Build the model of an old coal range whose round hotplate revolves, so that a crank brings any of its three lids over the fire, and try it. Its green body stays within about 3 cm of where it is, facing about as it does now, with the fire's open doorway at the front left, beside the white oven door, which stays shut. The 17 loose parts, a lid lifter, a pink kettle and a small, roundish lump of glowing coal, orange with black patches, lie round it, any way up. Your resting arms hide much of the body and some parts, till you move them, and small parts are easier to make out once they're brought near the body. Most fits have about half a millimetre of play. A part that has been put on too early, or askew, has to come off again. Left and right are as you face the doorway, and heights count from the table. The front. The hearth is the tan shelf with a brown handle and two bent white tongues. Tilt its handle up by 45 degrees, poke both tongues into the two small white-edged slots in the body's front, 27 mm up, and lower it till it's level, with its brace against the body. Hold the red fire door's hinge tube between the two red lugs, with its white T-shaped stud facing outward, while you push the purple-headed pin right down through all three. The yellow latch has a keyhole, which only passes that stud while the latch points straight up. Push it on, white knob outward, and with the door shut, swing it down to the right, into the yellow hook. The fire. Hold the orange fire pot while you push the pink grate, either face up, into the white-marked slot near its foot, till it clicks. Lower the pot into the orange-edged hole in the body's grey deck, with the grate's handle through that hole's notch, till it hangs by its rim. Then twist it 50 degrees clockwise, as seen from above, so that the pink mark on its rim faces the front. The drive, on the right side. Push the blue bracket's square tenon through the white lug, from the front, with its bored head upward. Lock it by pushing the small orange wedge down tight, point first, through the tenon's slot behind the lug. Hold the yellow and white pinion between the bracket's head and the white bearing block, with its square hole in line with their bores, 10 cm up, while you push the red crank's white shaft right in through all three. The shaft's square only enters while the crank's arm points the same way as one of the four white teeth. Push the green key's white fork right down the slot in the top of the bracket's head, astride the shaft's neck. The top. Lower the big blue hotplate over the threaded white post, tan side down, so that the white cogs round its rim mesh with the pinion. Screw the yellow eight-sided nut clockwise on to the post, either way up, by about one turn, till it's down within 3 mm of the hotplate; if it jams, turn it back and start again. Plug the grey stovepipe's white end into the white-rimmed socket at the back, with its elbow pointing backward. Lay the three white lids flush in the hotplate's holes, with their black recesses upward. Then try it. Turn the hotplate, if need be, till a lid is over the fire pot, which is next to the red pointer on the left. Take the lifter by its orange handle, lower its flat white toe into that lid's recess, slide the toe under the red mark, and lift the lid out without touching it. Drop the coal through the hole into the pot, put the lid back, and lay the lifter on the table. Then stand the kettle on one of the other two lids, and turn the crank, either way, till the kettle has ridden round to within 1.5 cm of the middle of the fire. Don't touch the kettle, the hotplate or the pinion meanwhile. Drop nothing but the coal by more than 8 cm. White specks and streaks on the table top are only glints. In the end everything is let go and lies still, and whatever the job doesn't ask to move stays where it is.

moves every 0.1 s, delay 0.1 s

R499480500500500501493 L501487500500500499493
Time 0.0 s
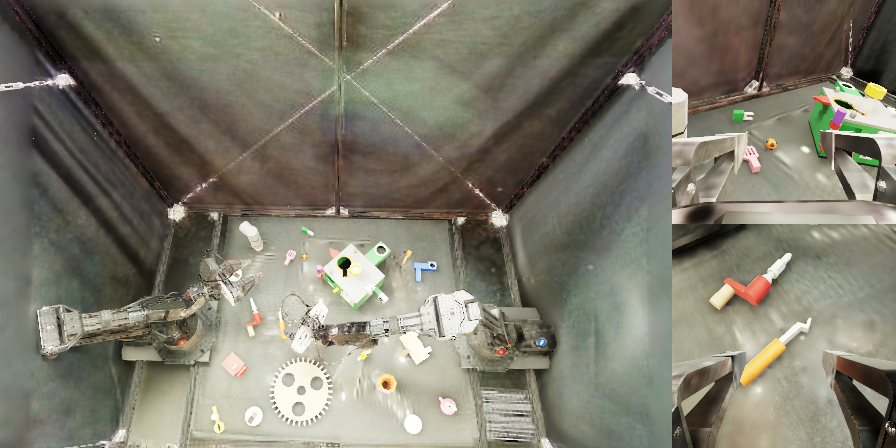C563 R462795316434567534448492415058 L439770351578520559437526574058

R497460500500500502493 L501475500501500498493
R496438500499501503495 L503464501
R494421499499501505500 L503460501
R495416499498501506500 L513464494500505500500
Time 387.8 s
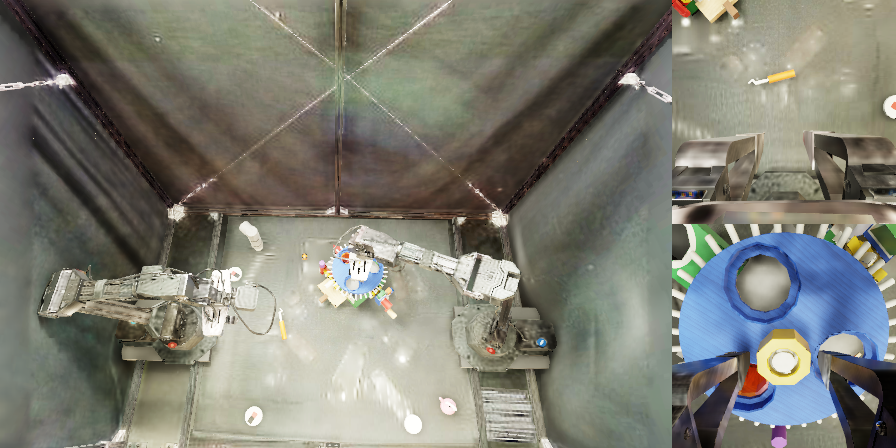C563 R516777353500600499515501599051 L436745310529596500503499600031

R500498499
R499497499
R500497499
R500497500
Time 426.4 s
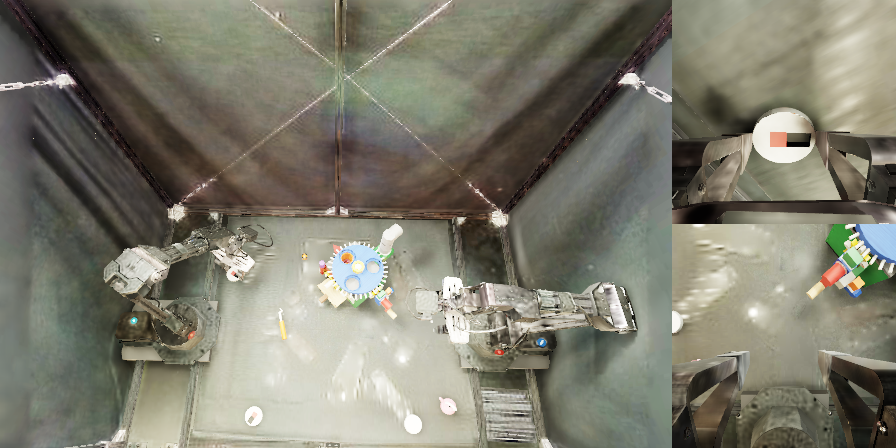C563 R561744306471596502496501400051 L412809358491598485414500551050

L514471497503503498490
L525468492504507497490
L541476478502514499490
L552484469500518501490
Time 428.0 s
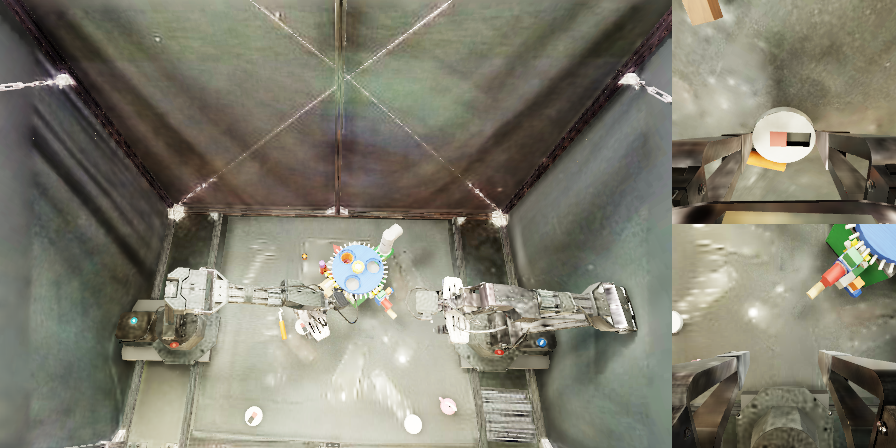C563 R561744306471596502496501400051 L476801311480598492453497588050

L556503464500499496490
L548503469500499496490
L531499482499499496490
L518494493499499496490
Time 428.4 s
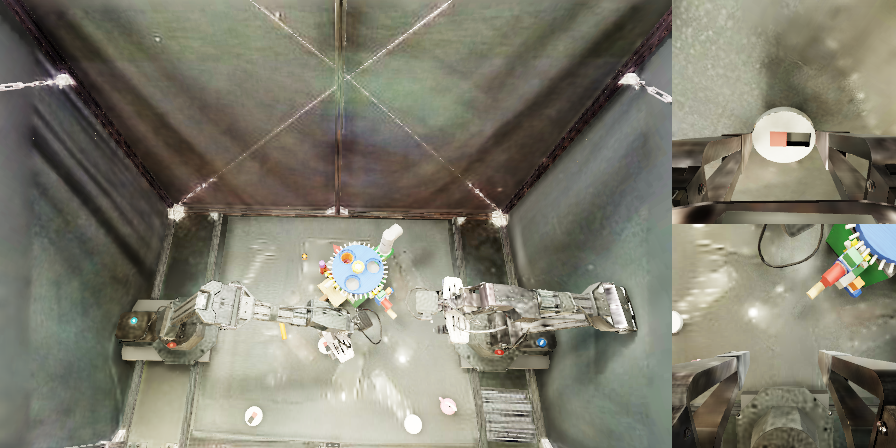C563 R561744306471596502496501400051 L492805298482598493454498589050

L510490500500498497490
L509490501500498497490
L508491501500498497490
L508490501500498497490
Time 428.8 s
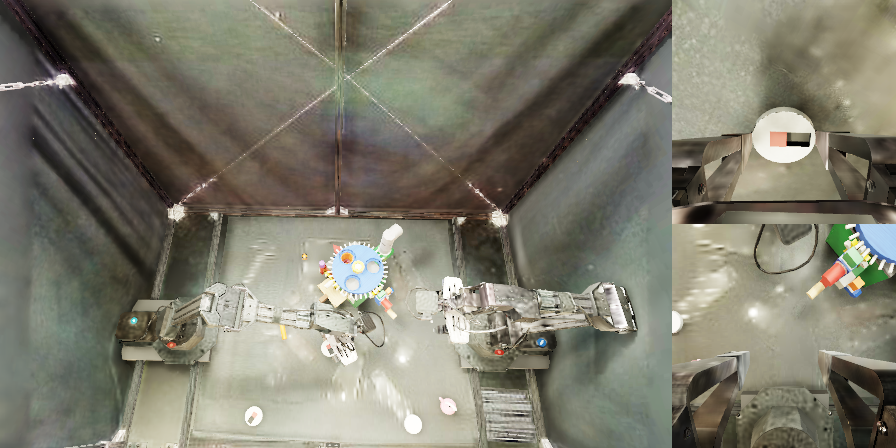C563 R561744306471596502496501400051 L494805297482598492454499589050

L506492502
L504493502
L503495501
L502496502
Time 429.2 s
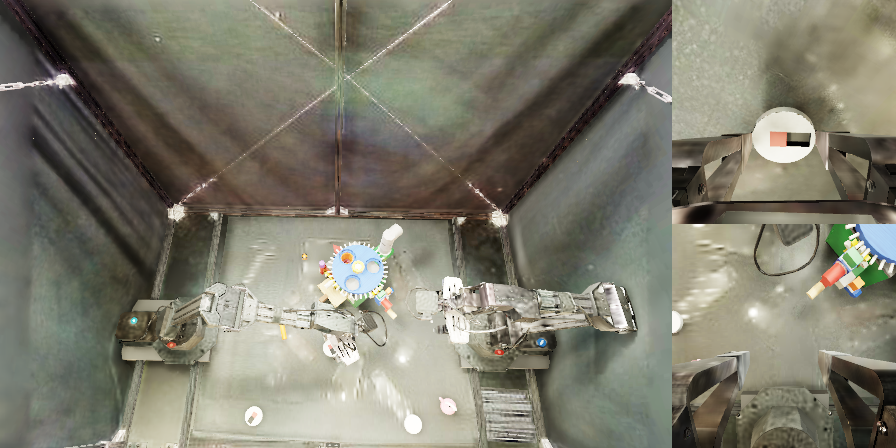C563 R561744306471596502496501400051 L495804297484598492453499588050

L501496502
L501497501
L501497501
L500497500
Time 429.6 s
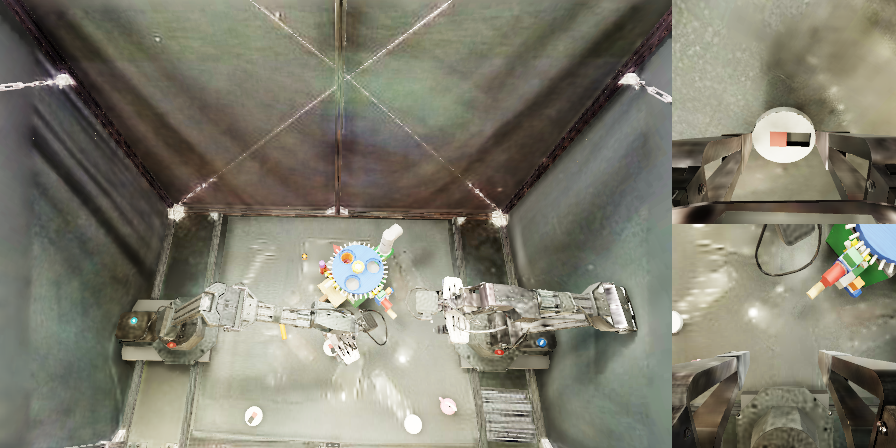C563 R561744306471596502496501400051 L496804297484598492452499588050

L500498500
hold
hold
L498510500
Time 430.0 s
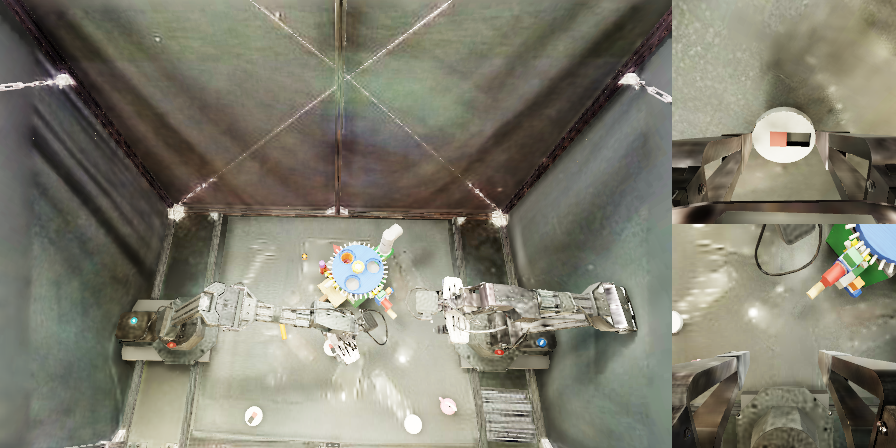C563 R561744306471596502496501400051 L496803297485599492452500588050

L496518500500500502490
L494522500
L493526500500501504490
L495521500500501503490
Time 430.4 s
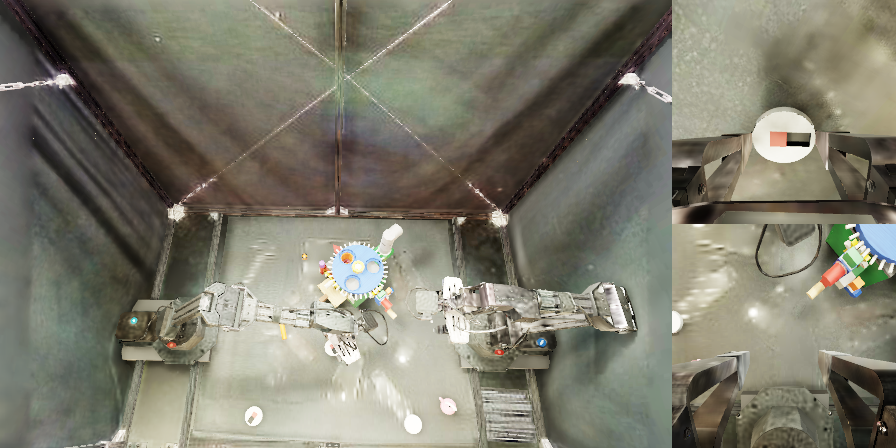C563 R561744306471596502496501400052 L497805297486599492452500588050

L497514500500501502490
L496511500
L495511500
L495511500
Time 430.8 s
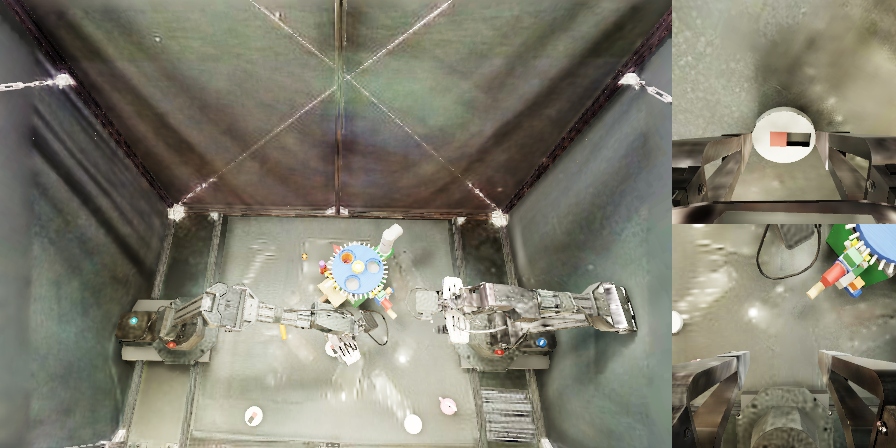C563 R561744306471596502496501400052 L497807297487599492452501588050

L494511500
L495511500
L495509500
L496507500
L497504500
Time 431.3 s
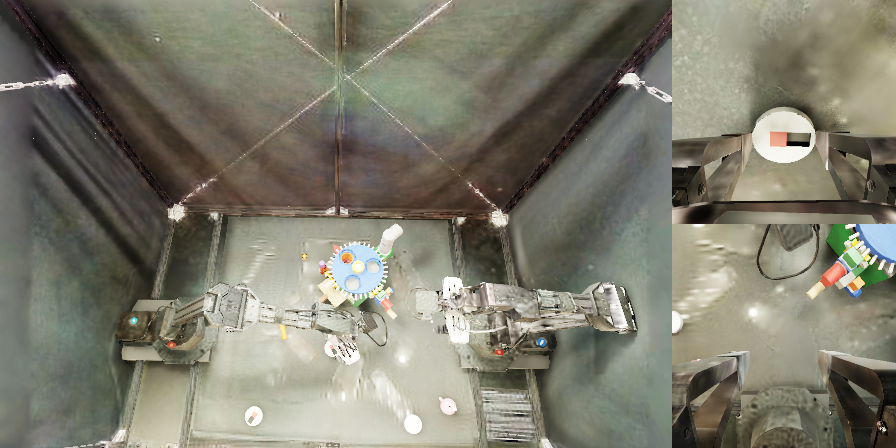C563 R561744306471596502496501400052 L496809297485599492452500588050

L499502499
hold
hold
hold
L500500499499500500514
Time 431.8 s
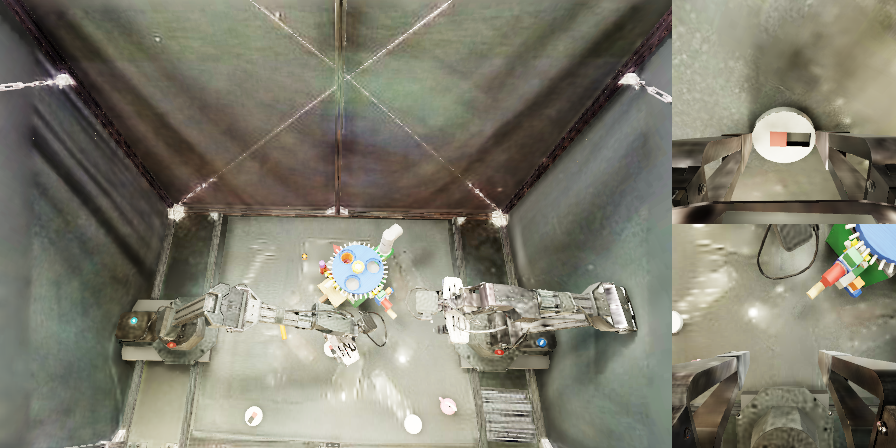C563 R561744306471596502496501400052 L496809297485599492453500588050

L500500500500500500510
L500500500500499500508
hold
hold
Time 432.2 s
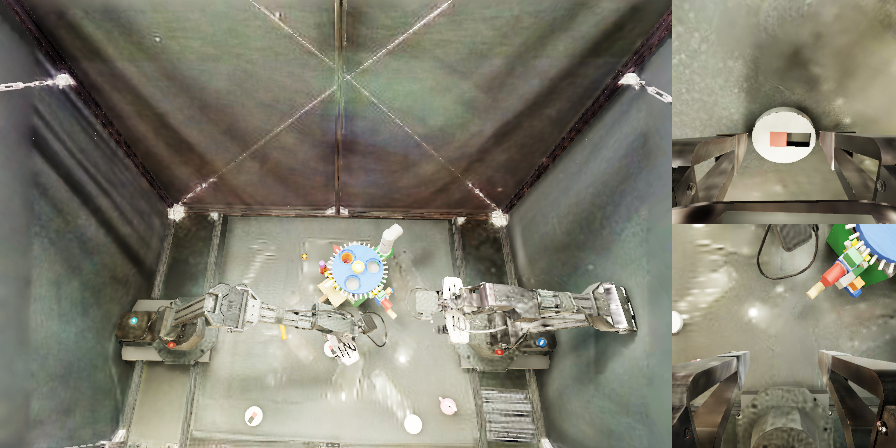C563 R561744306471596502496501400052 L496810297484598492453500588058

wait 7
L503492500500500498500
L506485500
L506476501
L509467502500500497500
L509467503499500497500
L507470504500500498500
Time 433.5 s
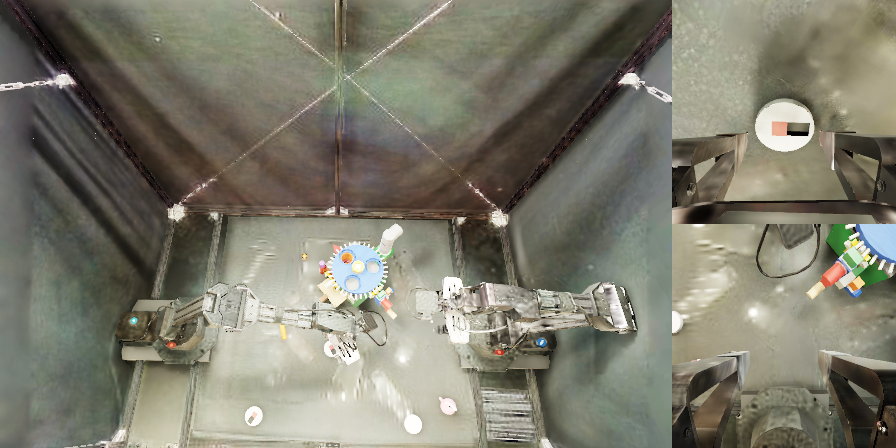C563 R561744306471596502496501400052 L496805297483598492452499588058

L506478503
L506484502
L507488501
L507488501
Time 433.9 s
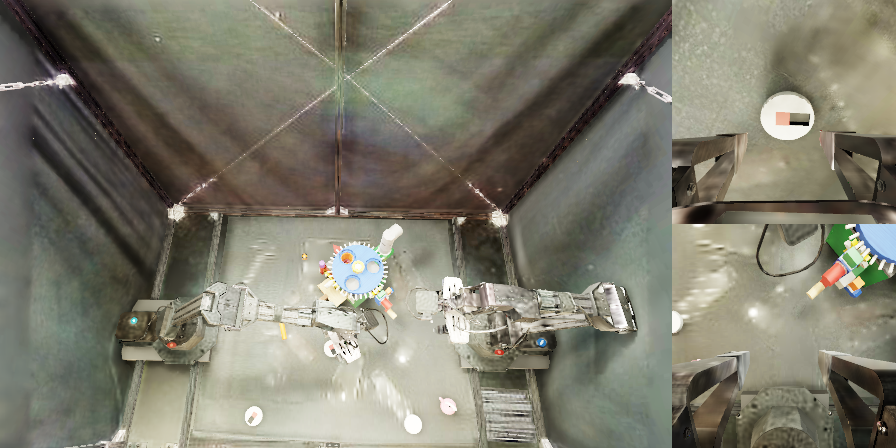C563 R561744306471596502496501400052 L496801298482598492452498588058

L506489501
L505490501
L505491501
L503495501
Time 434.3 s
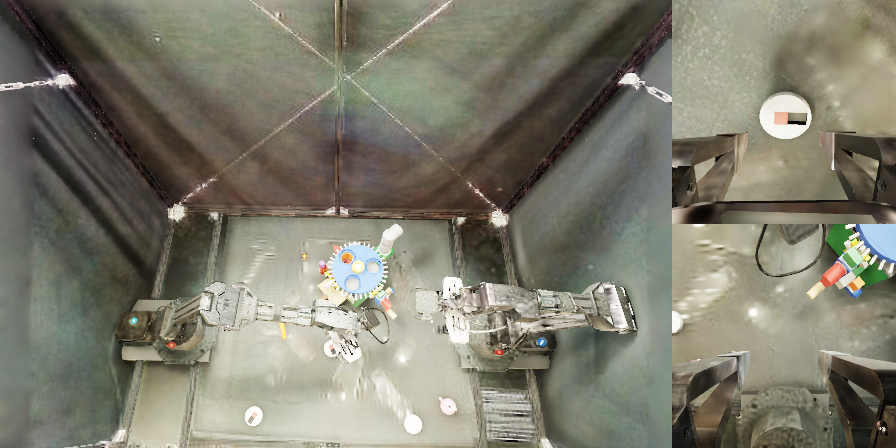C563 R561744306471596502496501400052 L497800298484598492452499588058

L501498500
hold
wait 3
R490489498500499504506
R481479496500498507506
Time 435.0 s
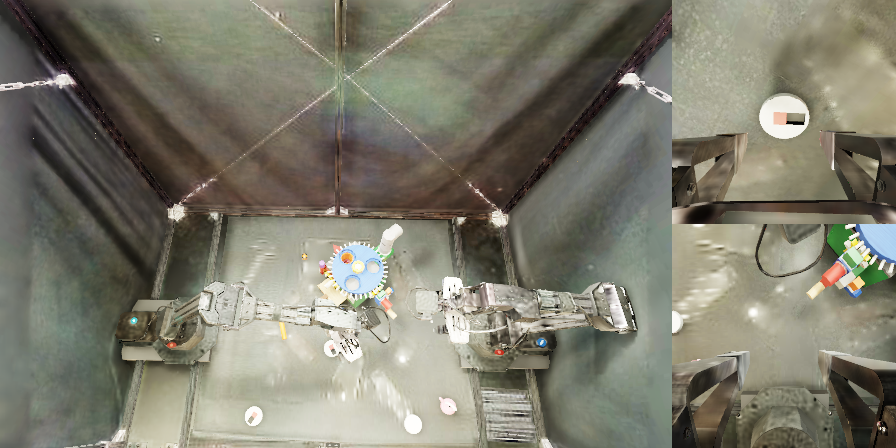C563 R561744306470595502496501400053 L497799298485599492452500588058

R468483492500497505500
R461493490500497501500
R462500490500497499500
R465509491500498497500
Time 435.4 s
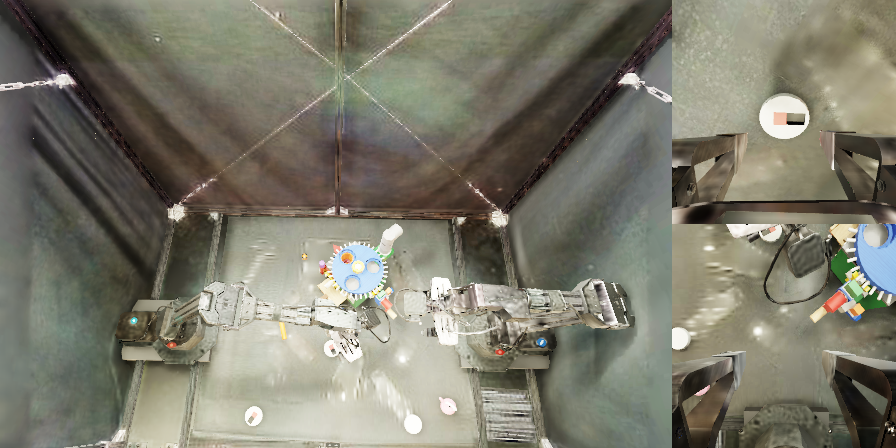C563 R551741304468595501499501400057 L497799298485599492452500588058

R465515492500498495500
R465519491500499493500
R474512493500499496500
R475514493500499496500
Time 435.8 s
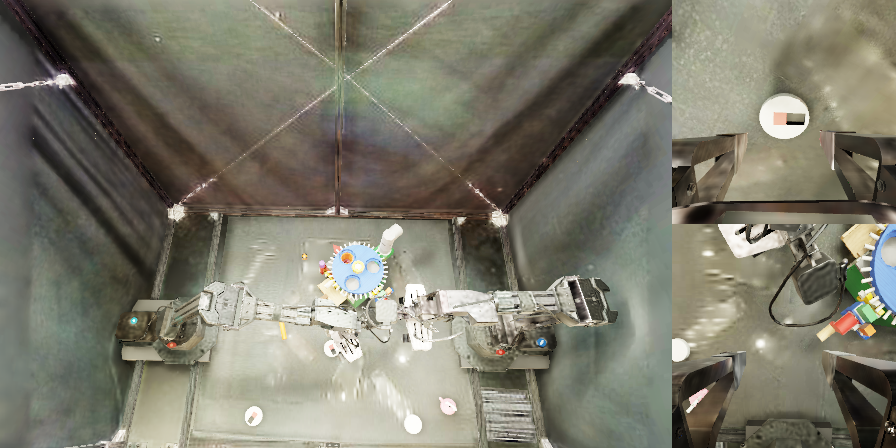C563 R540747302476597501500501400057 L498799298485599492452500588058

R473518493500499496500
R469522493500499495500
R477515494500499497500
R477515493500500498500
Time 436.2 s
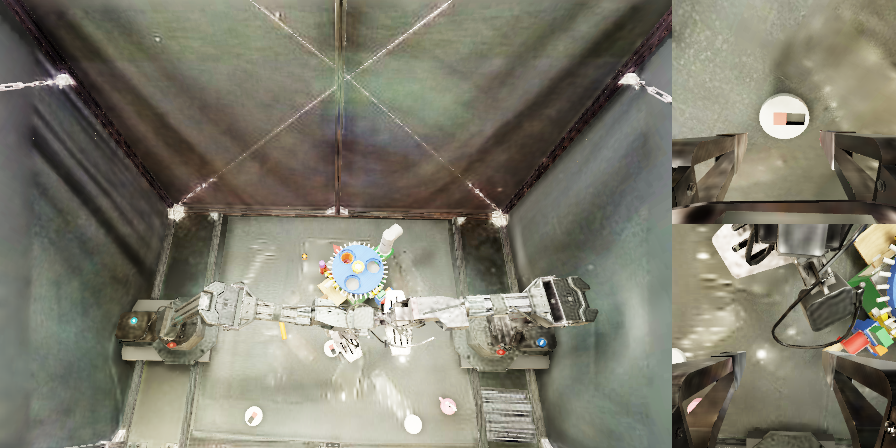C563 R531756300483599501501501400057 L498799298485599492452500588058

R473518492500500498500
R480512493
R490502496
R495494497
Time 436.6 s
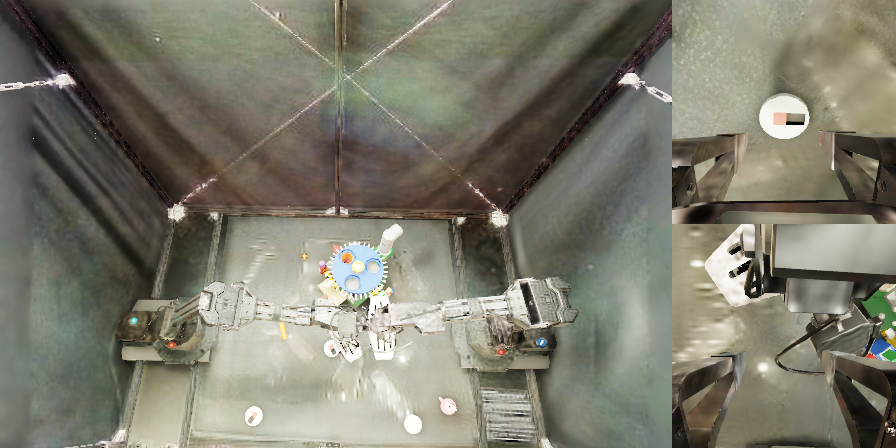C563 R525763299488599501501501400057 L498799298485599492452500588058

R497493497
R498494498
R498494498
R498494498
R499495498
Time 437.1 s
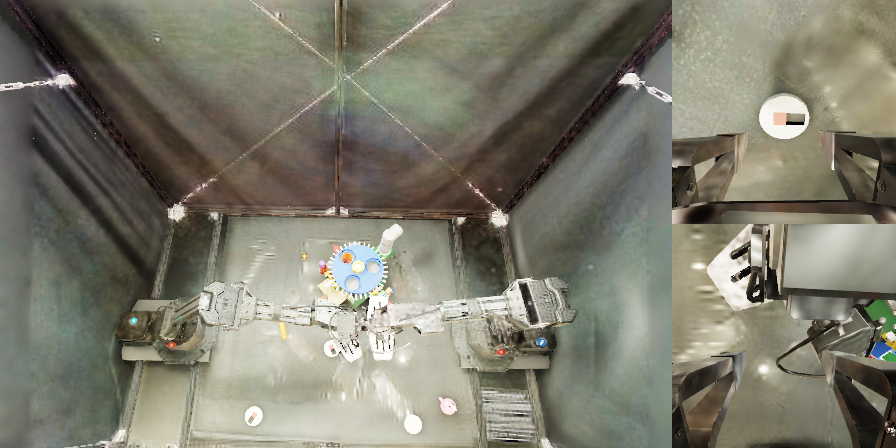C563 R524762299488599501501501400057 L498799298485599492452500588058

R500496499
R500497500
R500497501
R500498501
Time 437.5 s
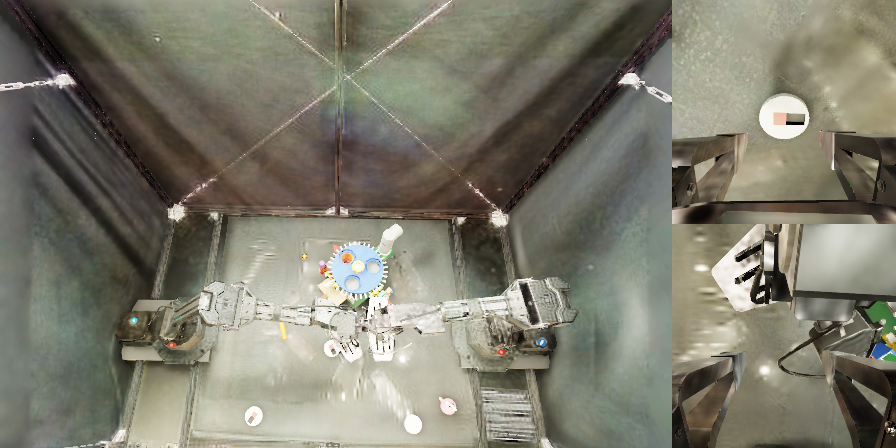C563 R524762298487599501501501400057 L498799298485599492452500588058

hold
hold
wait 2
R487506497
R487506497
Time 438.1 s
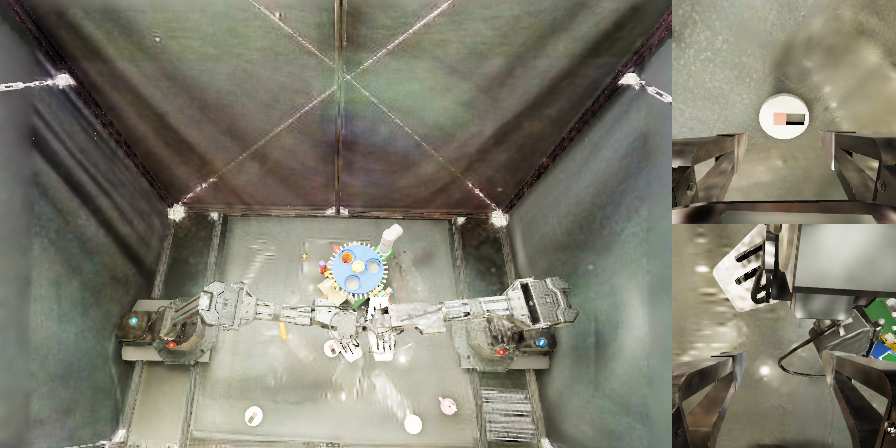C563 R523761298486599500501501400057 L498799298485599492452500588058

R491507498
R497506498
R499506499
R499506499
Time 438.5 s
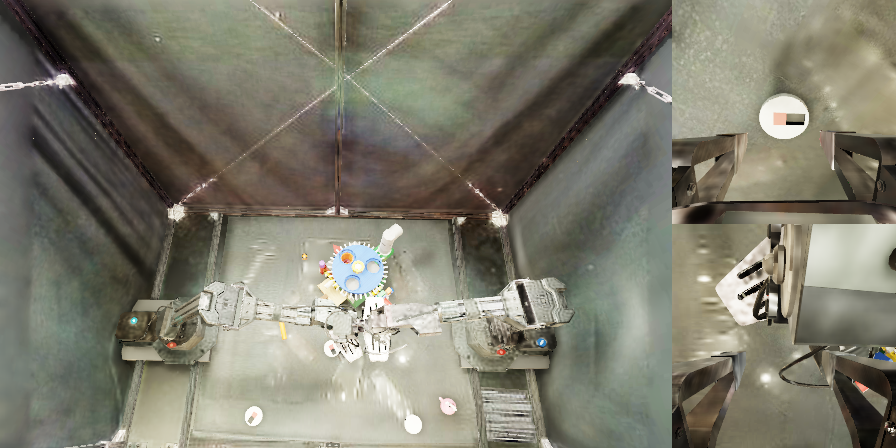C563 R520761298485599500501501400057 L498799298485599492452500588058

R499506499
R500504499
R500503499
hold
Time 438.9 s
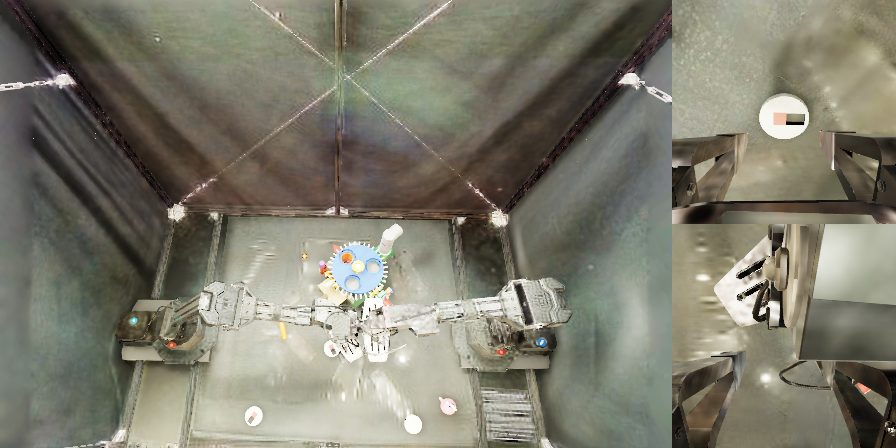C563 R520762298486599500501501400057 L498799298485599492452500588058

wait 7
L487498501
L475497501
L460497501
L451498500
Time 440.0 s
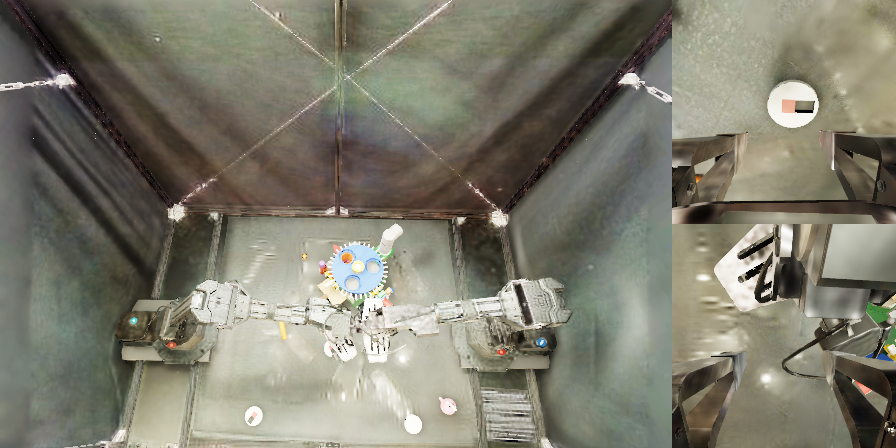C563 R520762298486599500501501400057 L492798299485599492452500588058

L444500499
L441501499
R489516500500500497500 L439495500499505500500
R478531500500501494500 L439490501499508501500
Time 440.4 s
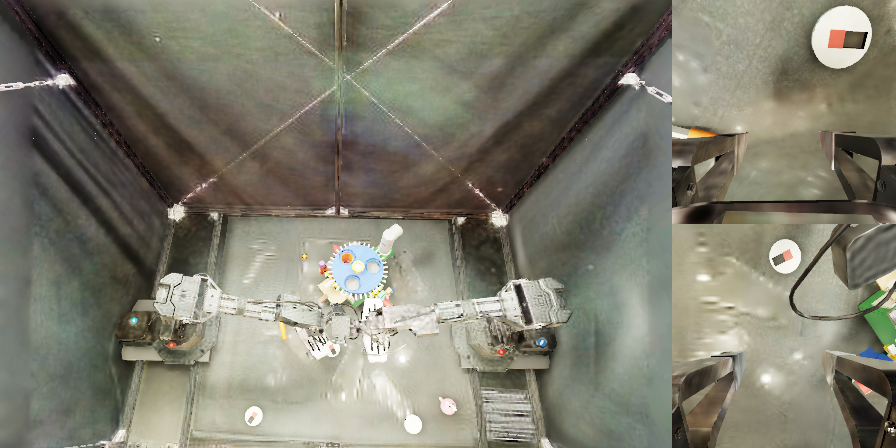C563 R520763297487599500501501400057 L473796300486599492452500587058

R467545500500502493500 L440478502500513500500
R462551501500502494500 L441470504500517500500
R459555501500503495500 L448462506500519496500
R458555502500503496500 L455457508501518492500
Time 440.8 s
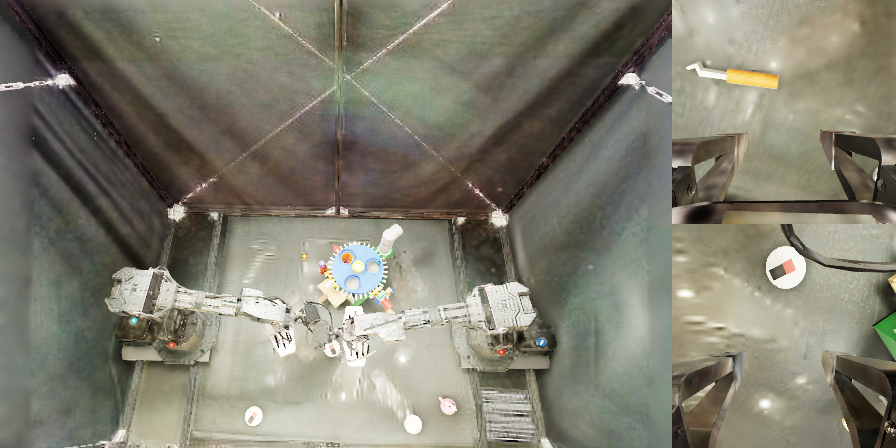C563 R510781297496600501500501400057 L453786302489599494466502594058

R463547502500503498500 L468447510502517486500
R468537503 L478441511502516483500
R479518503 L482439512503515481500
R489504504 L484439514504514481500
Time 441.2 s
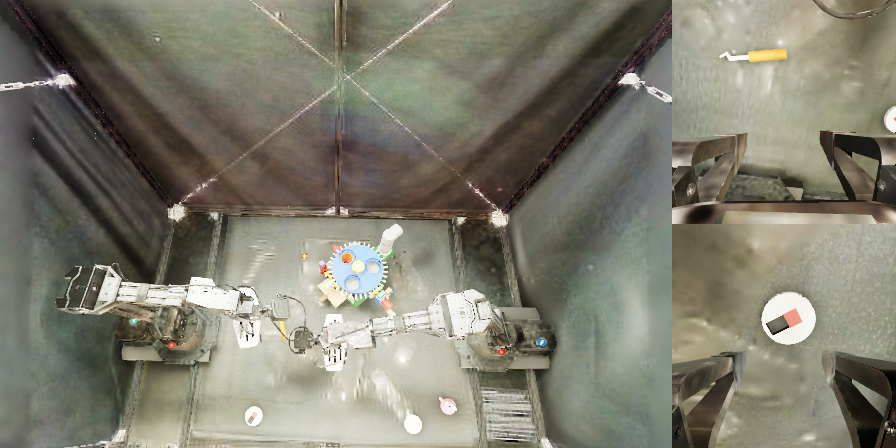C563 R499799296501600501498501400057 L441764305508600496487505599058

R494495504 L488447513505512484500
R495493505 L491456511505509488500
R495493504 L497476507503505494500
R496493504 L503491504502502499500
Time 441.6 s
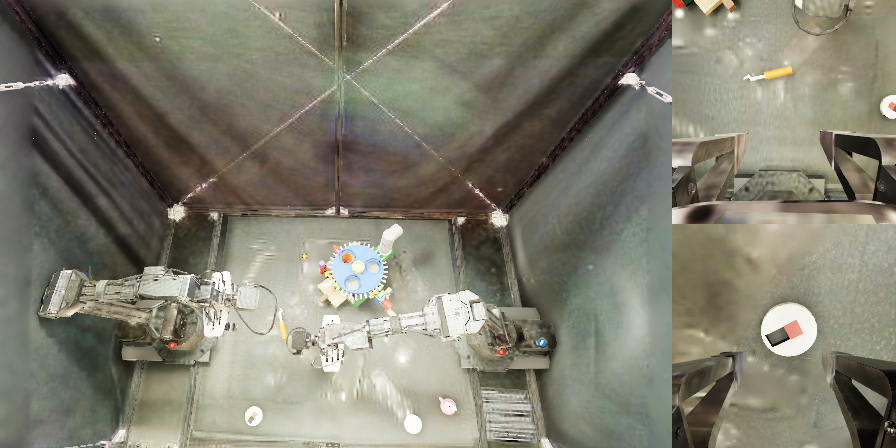C563 R497800296501600501498501400057 L435746309529596499501501600058

R498494503 L506501501
R498495502 L507503500501502503500
R499496500 L507503499500502503500
R499496500 L508503499500501503500
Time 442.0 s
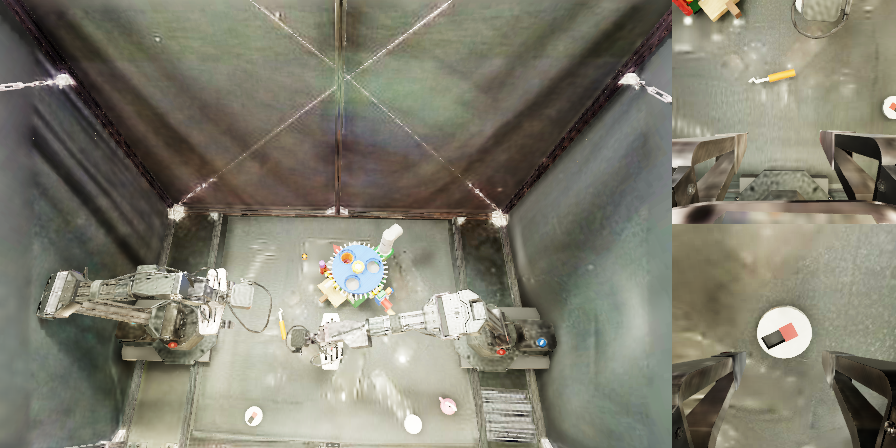C563 R497800297500600501497501400057 L434744310531595500502500600058

R499496500 L506503499
R500496500 L504502499
R499496500 L502501499
R499496500
